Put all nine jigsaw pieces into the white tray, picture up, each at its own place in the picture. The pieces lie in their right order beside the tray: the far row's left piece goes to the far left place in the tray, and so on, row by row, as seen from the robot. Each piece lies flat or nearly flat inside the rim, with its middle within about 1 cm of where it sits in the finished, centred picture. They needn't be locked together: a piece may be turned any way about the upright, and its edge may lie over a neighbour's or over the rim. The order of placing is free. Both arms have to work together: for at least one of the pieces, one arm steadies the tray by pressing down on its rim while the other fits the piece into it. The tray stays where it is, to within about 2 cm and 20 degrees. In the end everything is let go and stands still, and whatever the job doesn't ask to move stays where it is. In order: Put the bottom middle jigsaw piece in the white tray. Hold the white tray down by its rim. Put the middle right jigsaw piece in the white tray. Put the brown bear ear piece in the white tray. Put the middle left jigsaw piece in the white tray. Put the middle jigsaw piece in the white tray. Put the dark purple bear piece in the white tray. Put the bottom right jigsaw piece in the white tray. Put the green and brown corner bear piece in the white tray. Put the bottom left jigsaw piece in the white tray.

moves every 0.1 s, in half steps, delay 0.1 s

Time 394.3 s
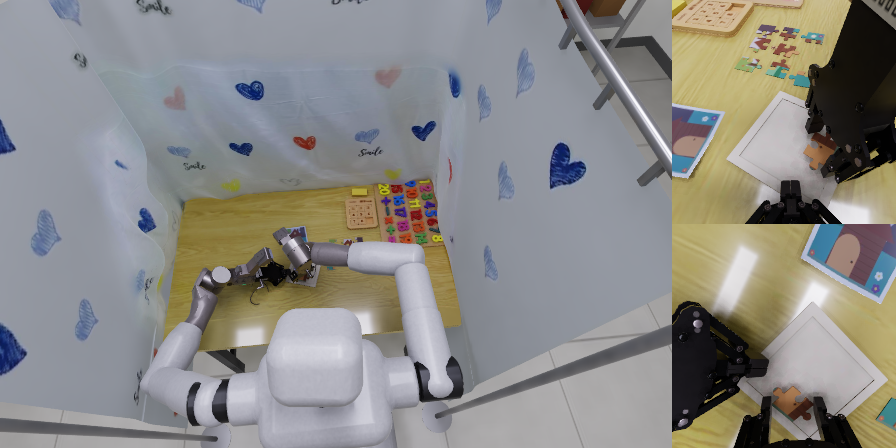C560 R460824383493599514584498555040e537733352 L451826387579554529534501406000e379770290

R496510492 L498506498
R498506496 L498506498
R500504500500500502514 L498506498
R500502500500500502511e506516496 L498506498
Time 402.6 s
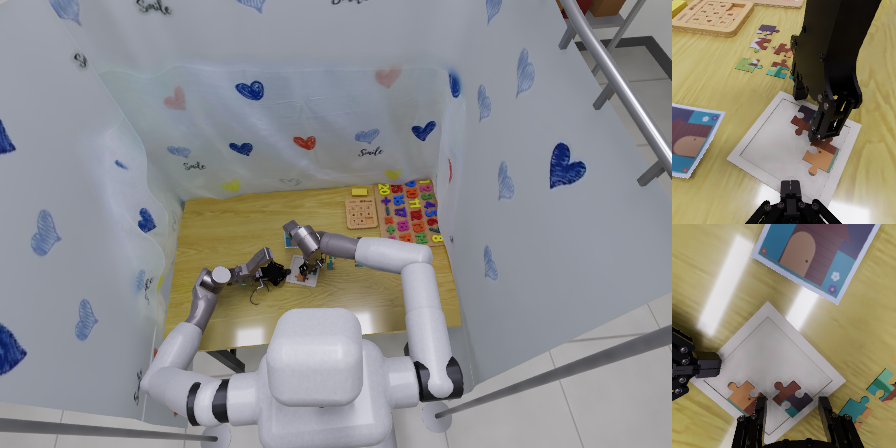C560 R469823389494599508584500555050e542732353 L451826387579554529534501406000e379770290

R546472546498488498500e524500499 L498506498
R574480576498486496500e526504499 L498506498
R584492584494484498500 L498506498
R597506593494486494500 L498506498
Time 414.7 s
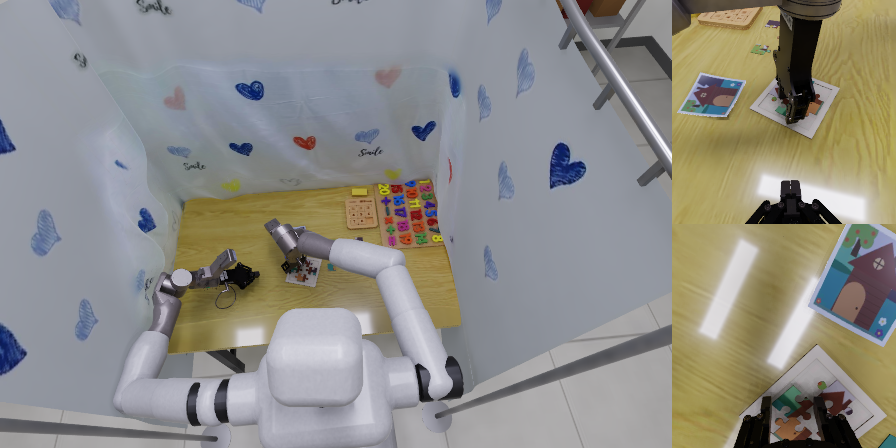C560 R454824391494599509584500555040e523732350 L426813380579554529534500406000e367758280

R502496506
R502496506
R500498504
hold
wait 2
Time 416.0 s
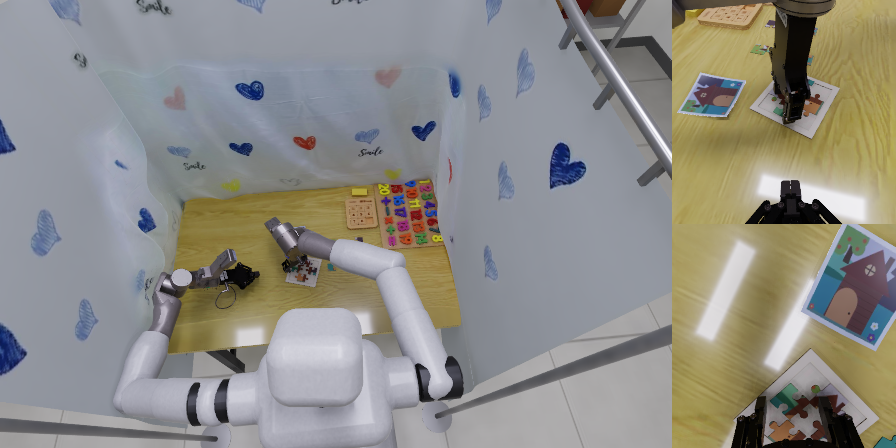C560 R454823392495599509584500554051e526734350 L426813380579554529534500406000e367758280

R530482506498498500500
R551476515498496498500
R583480528496496498500e570502512
R600486533496494498500e582506510
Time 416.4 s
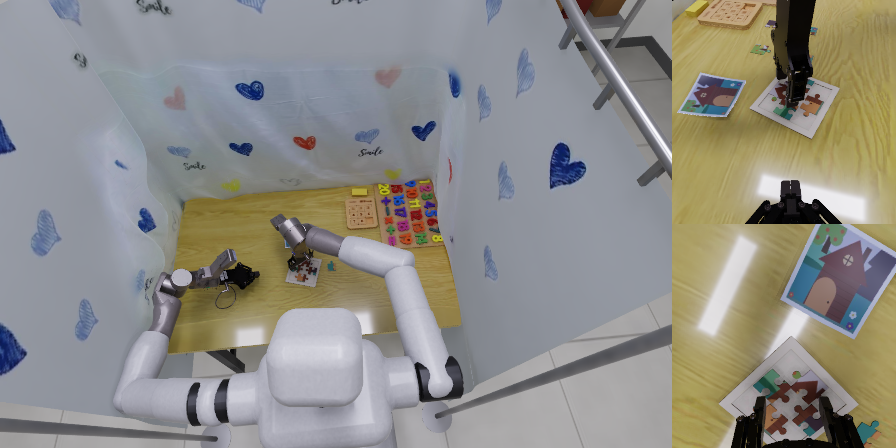C560 R464819394496600507582499558051e533735351 L426813380579554529534500406000e367758280

R609500532494494498500
R609504532494494498500
R608510534496494496500
R608516534496494496500
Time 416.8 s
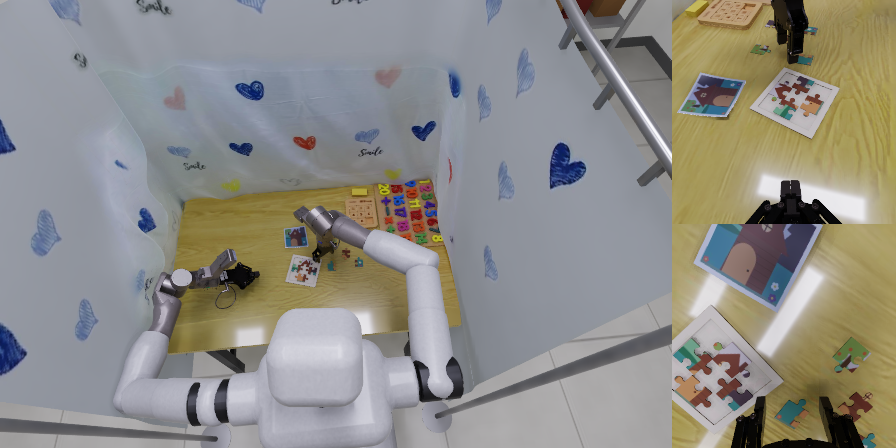C560 R488821401496600502578501562051e548733352 L426813380579554529534500406000e367758280

R589518529498494494500
R569520524
R536520510
R518518503e492480504
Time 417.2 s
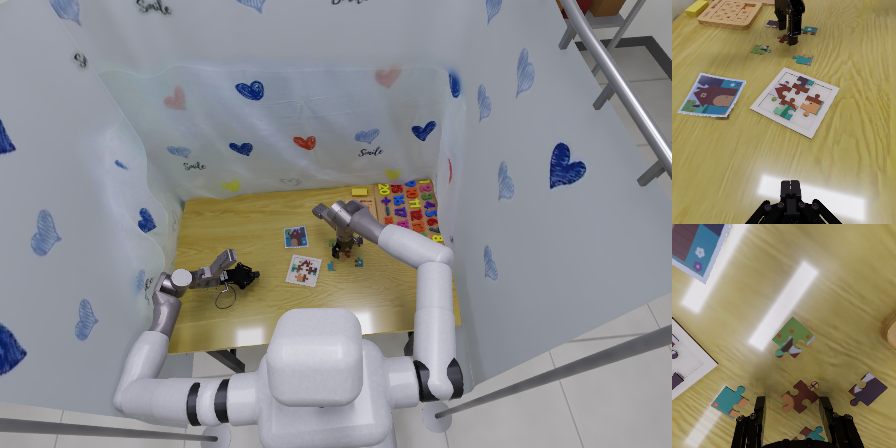C560 R499825405498600502577500563051e552729353 L426813380579554529534500406000e367758280

R506512498e488478503
R508500504
hold
hold
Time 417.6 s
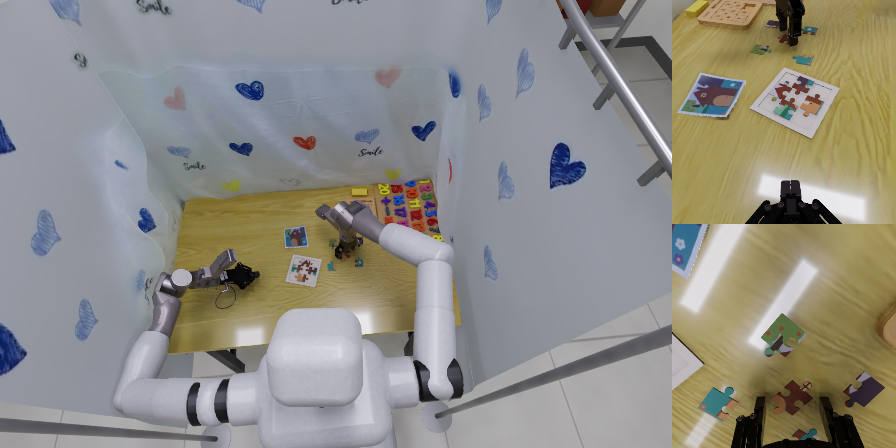C560 R500825405499600502577500563051e552727353 L426813380579554529534500406000e367758280

hold
R500506500
R500512500
R500512498
R500512496e482482503
R500508498498500500483e482478503
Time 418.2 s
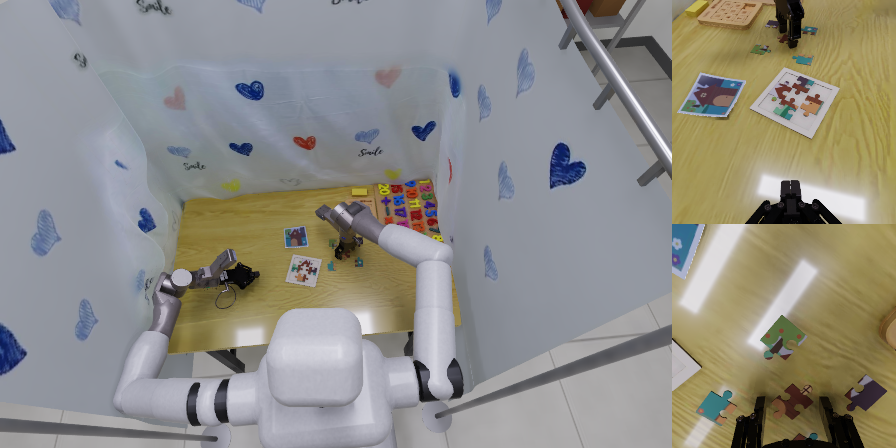C560 R499827406498600502578500563051e551727353 L426813380579554529534500406000e367758280

R504504500498498498483
R500504496498500498489
R500504496500500500495
R500504496500500500495
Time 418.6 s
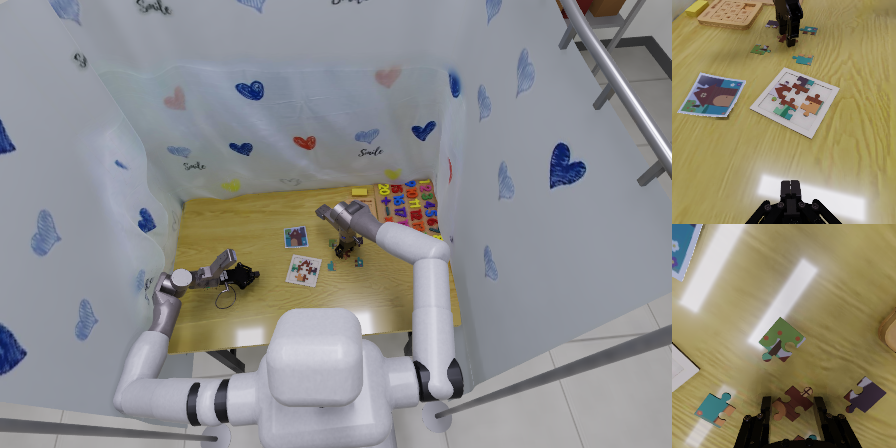C560 R499827406499600502577500563040e549725353 L426813380579554529534500406000e367758280

R500504496498500500495
R500490496498500500505
R500476496
R484468495
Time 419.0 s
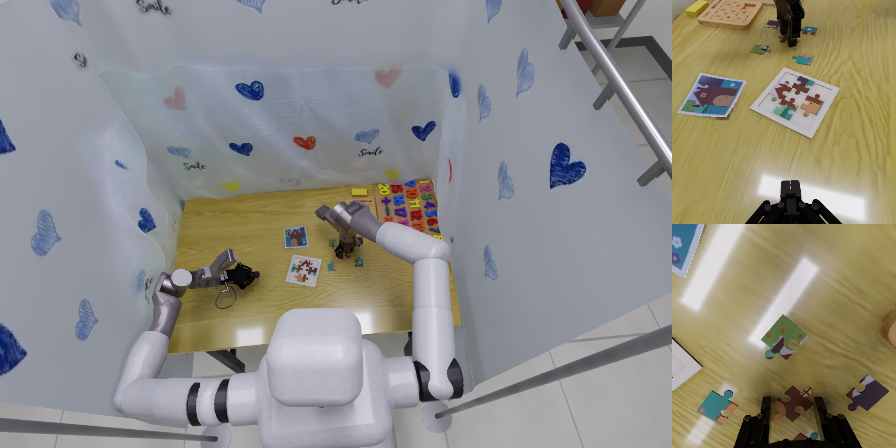C560 R499825405499600500577500563040e548723353 L426813380579554529534500406000e367758280

R470468494504502502500e488464501
R437474479506504502500e474466503
R421476472508506500500
R404484463506504504500
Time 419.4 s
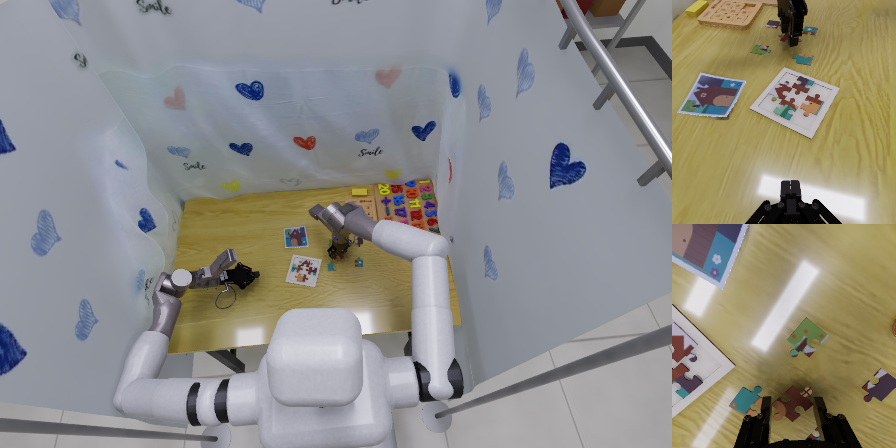C560 R489821401498600503580500560040e545719354 L426813380579554529534500406000e367758280

R402490463506506504500
R402498463506506504500
R402504461506504504500e460548496
R422512468504504504500e472564495
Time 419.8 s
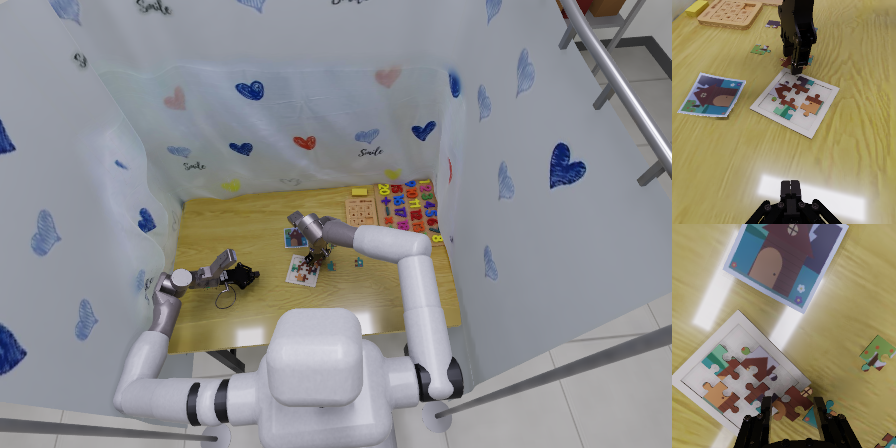C560 R470820394497600509582497557040e536721353 L426813380579554529534500406000e367758280

R434520467498506506500
R465516484
R482512493e496538494
R496506502e508532496
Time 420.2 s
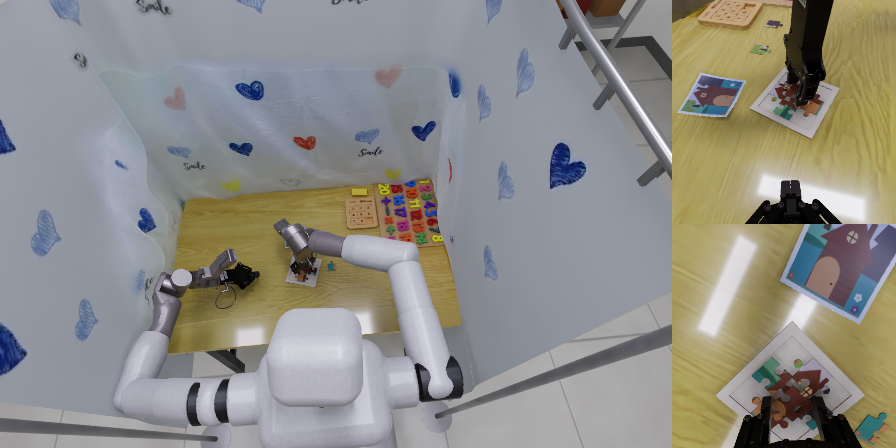C560 R461824389495599509583499555040e532729352 L426813380579554529534500406000e367758280

R496504496
R502498504
R502498506
R502498504
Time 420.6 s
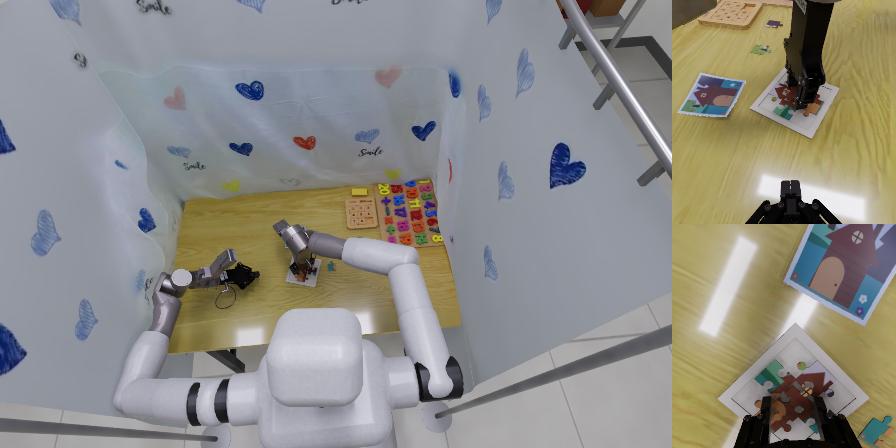C560 R461824389495600508584500554040e532732352 L426813380579554529534500406000e367758280

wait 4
R500502500
R500506500
R498504500500500500514
R500504500500500500513e508534494
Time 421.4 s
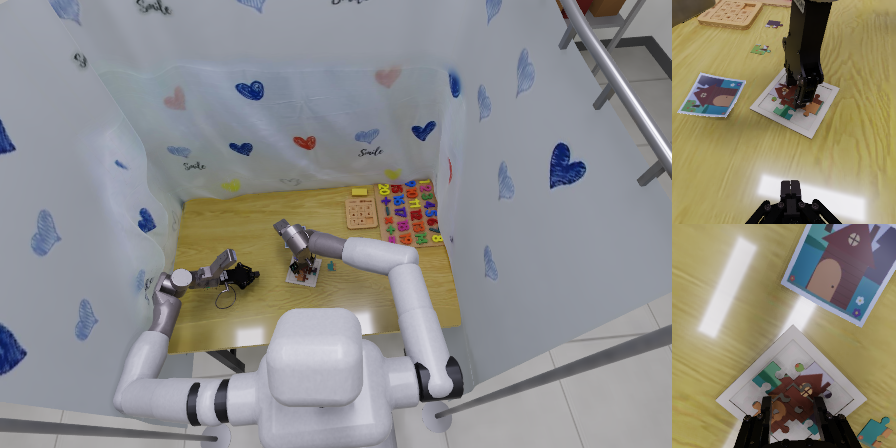C560 R461824390495599509584500554043e533733351 L426813380579554529534500406000e367758280

R502494500500500500508e514536495
R504492496
R525484511498496502500
R547478526498492500500
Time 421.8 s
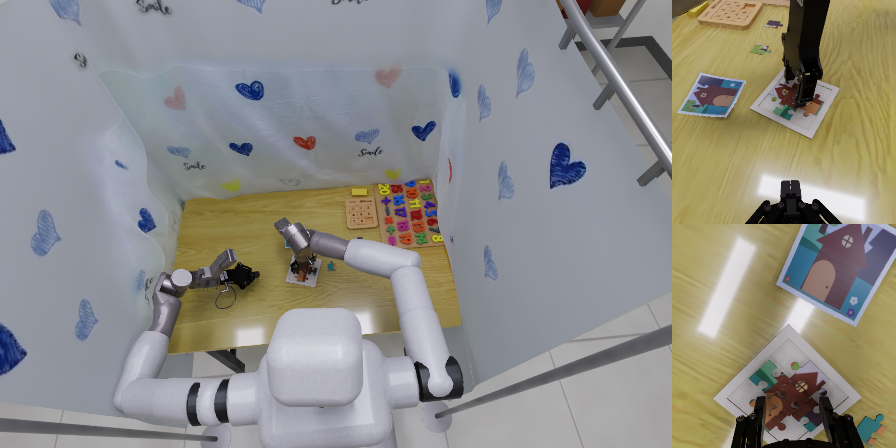C560 R463822390494600508583500556051e536736351 L426813380579554529534500406000e367758280

R574480546498492498500
R589484555498490498500e552494503
R599492557498490496500
R597498555496492498500
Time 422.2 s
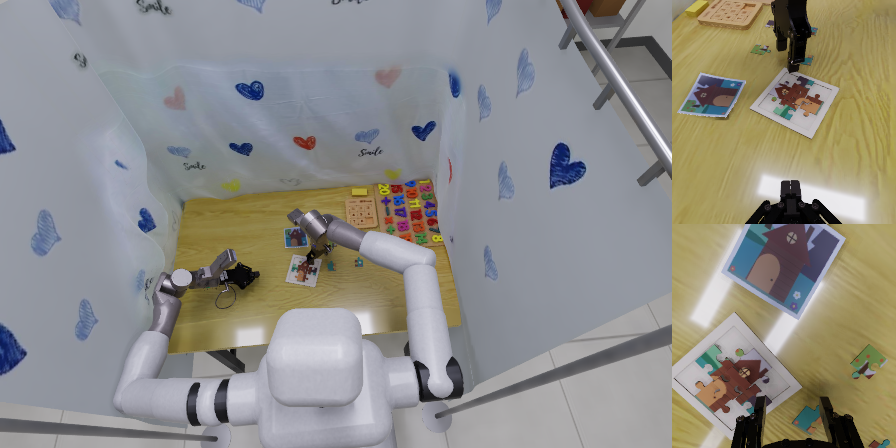C560 R482819401495600505577501564051e545731353 L426813380579554529534500406000e367758280

R595506553494492498500
R607502564498490492500e514448505
R609508564500490492500
R605514561500490494500
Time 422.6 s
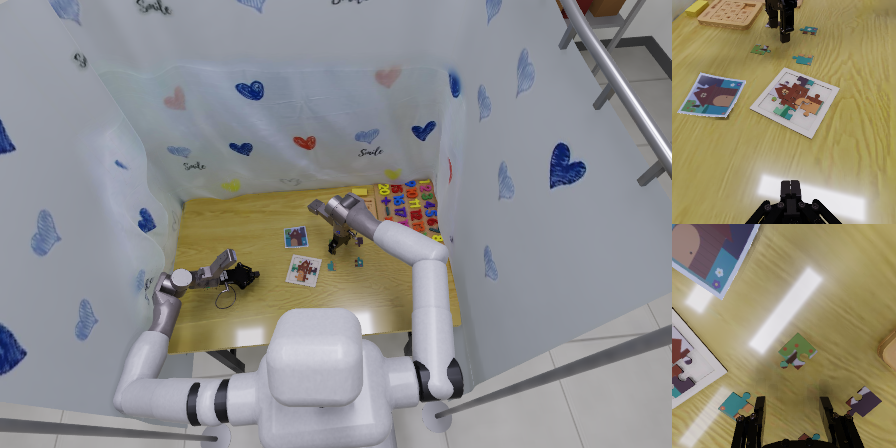C560 R499821411496600502572501569051e548726353 L426813380579554529534500406000e367758280

R582518546498494496500
R560518535500496494500
R529518518
R514518507
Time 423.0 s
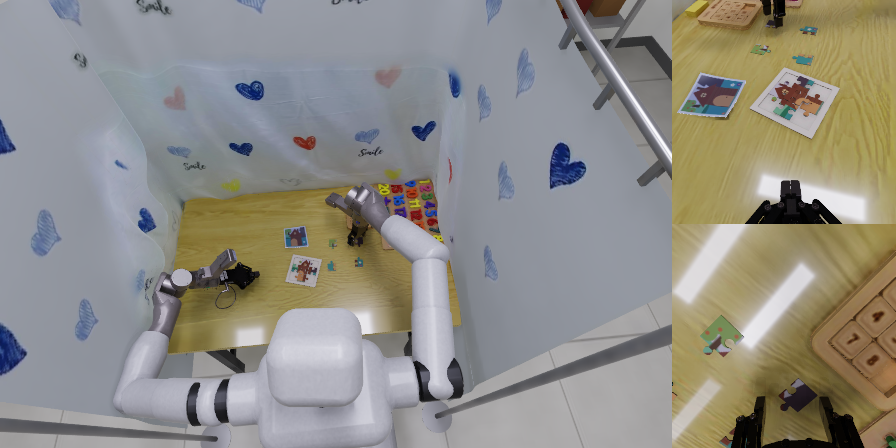C560 R512824419499600502569500572051e548725353 L426813380579554529534500406000e367758280

R502512500
R500506498e490496501
Re492494502
hold
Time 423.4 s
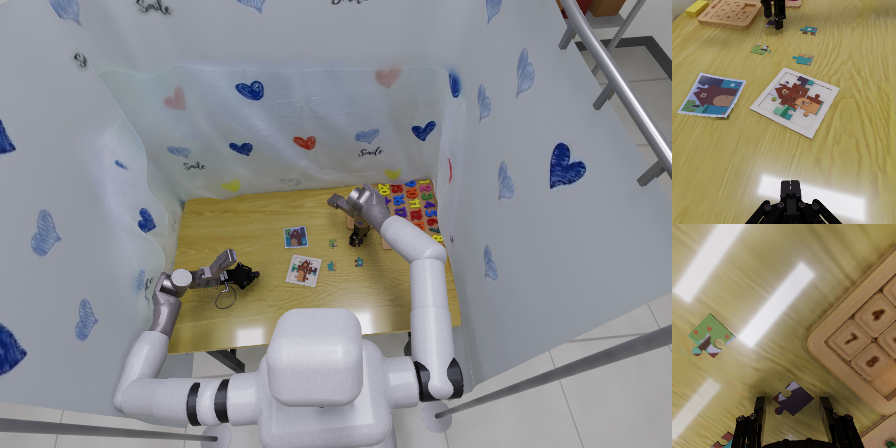C560 R512825419499600502570500572051e547725353 L426813380579554529534500406000e367758280

hold
hold
hold
hold
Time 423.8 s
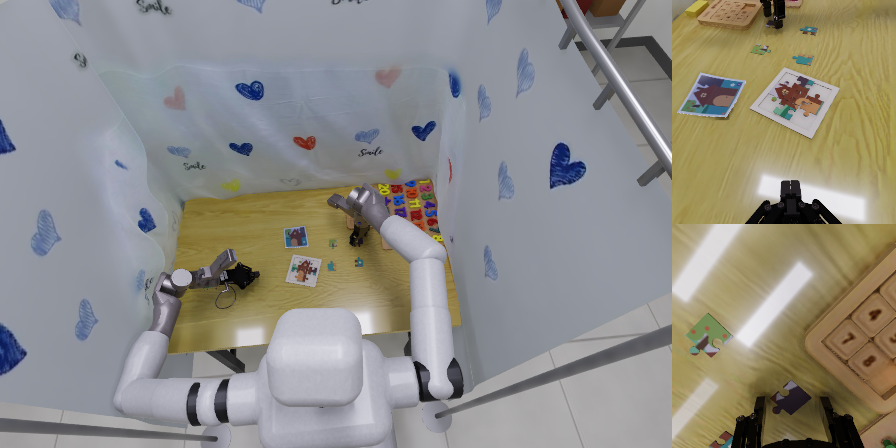C560 R512825419499600502569499572051e546725353 L426813380579554529534500406000e367758280

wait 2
R498506500
R498510500
R500512498
R500510498
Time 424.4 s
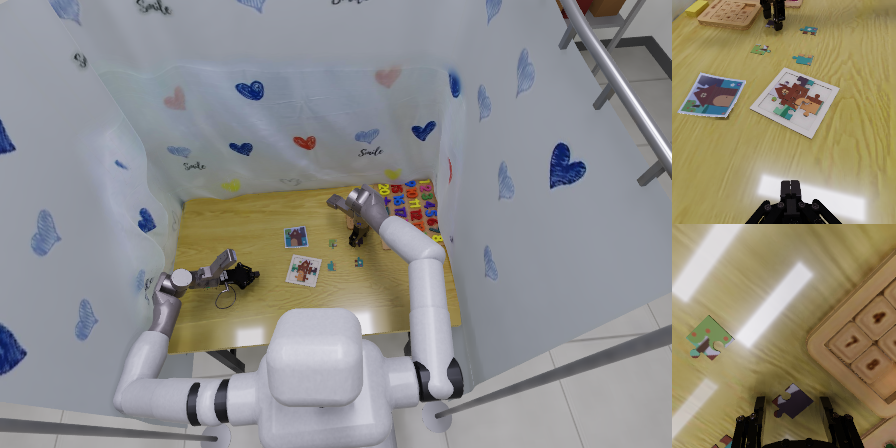C560 R512827419499600502569499572051e545726353 L426813380579554529534500406000e367758280

R500506500498500500483
R500506498498498500483
R502504498500500500489
R502504496500500500494
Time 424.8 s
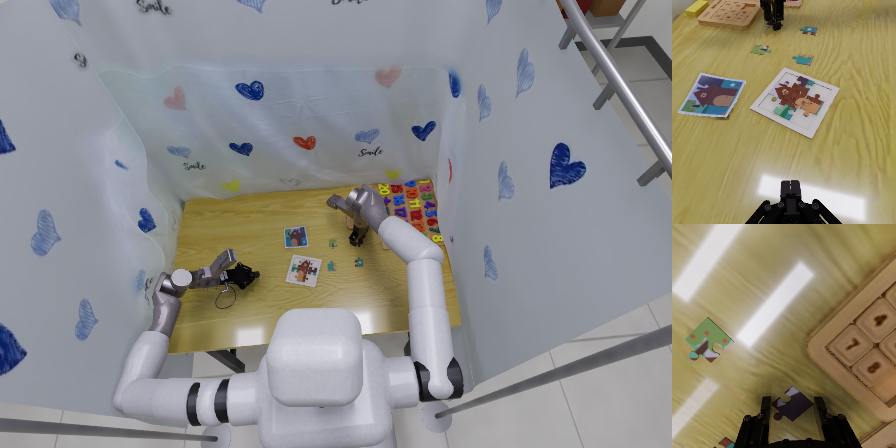C560 R511827419499600502569500572040e545726353 L426813380579554529534500406000e367758280

R502504496500500500494
R502504496498500500495
R502490496498500500505
R502476498
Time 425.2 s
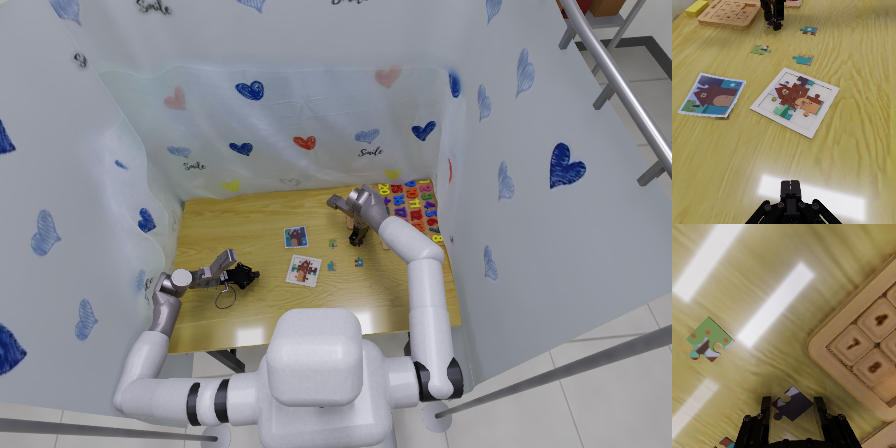C560 R511826418499600501569500573040e546725353 L426813380579554529534500406000e367758280

R486468493502502500500
R469466488504506502500
R432472464502510504500
R408476453504514506500
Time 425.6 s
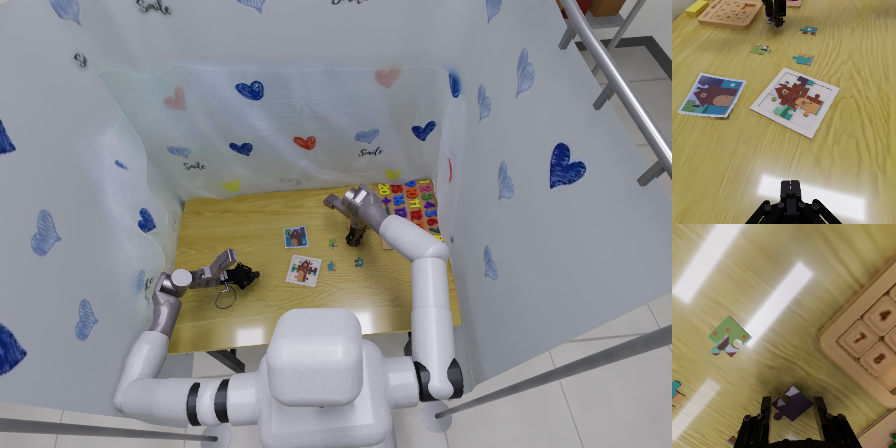C560 R506821415500600503573498569040e548724353 L426813380579554529534500406000e367758280

R391486440504514508500
R393492438502514508500e478496501
R391500436502514506500e462488502
R399500447506512500500
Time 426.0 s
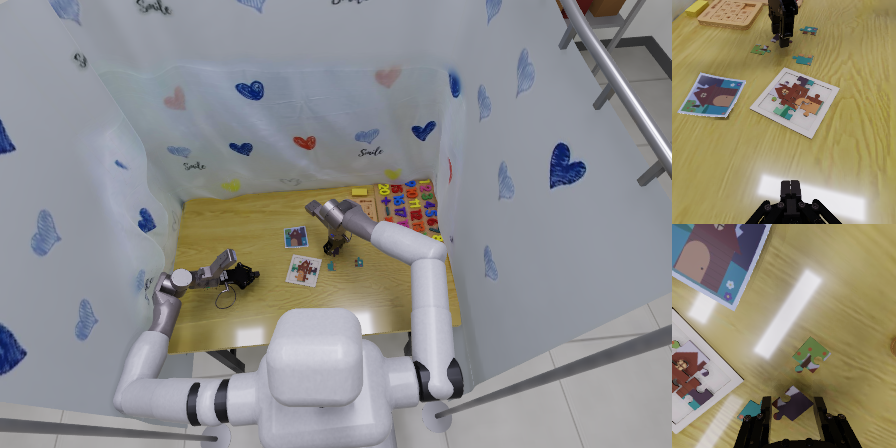C560 R484820403495600506580500560040e545725353 L426813380579554529534500406000e367758280

R418508456504510502500
R436514463504506502500
R465514480e490538495
R481514487e500542496
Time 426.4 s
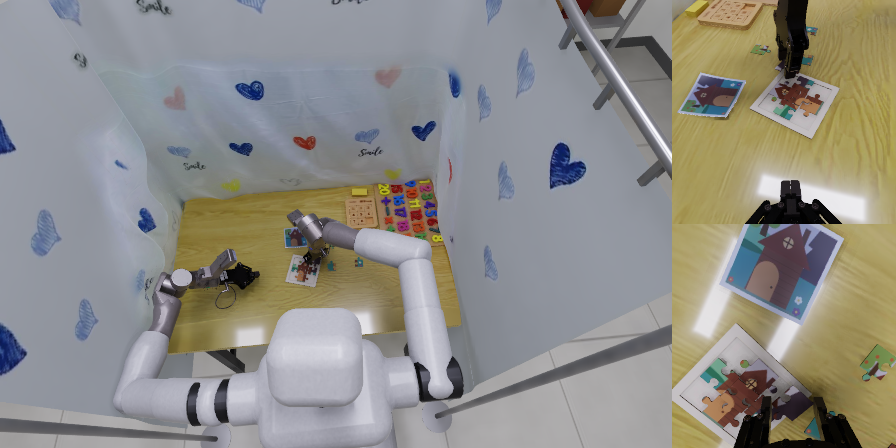C560 R470822396495599510583499555040e539728353 L426813380579554529534500406000e367758280

R490510493
hold
R502498504
R502498504
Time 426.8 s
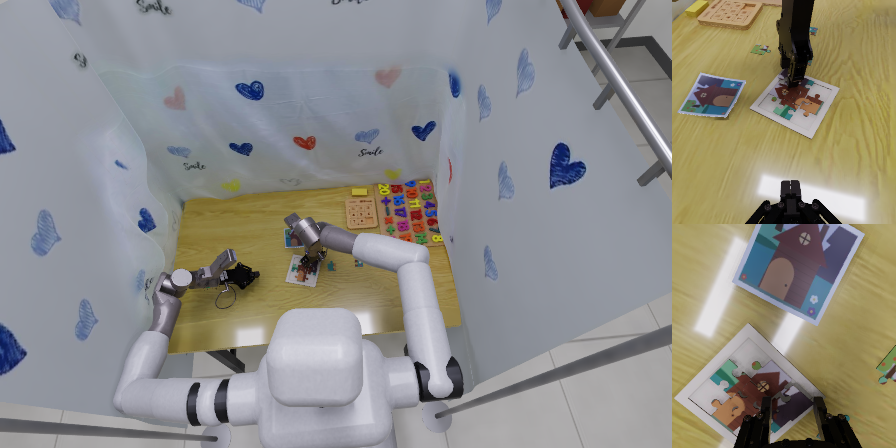C560 R470824396495599509584500555040e539731353 L426813380579554529534500406000e367758280

R502498502
R500498502
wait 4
R500502500
R498506498
R498504498500500502514
R498502498500500502512e506518496
R506492498500500500508e512516499
R508486494
